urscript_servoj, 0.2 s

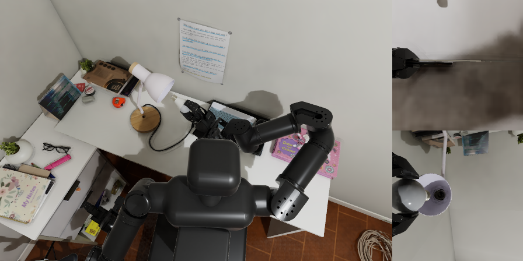R joints -110 -37 119 -143 -21 35 -50, 371 102 265, 48 82 31, -9 -30 95, 54. L joints 58 26 9 -93 -13 31 58, 52 629 -222, 47 88 -7, -3 -6 -100, 4. Camera -164 47 1064, 47 1 -88, 3 -100 1
servoj([-1.9217, -0.6496, 2.0764, -2.4941, -0.3662, 0.6033, -0.8810]) # right
rq_move(124) # right
servoj([1.0075, 0.4454, 0.1641, -1.6319, -0.2202, 0.5328, 1.0091]) # left
rq_move(244) # left

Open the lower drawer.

rq_move(149) # right
servoj([1.0461, 0.3882, 0.1204, -1.7015, -0.2502, 0.5721, 1.0517]) # left
rq_move(255) # left
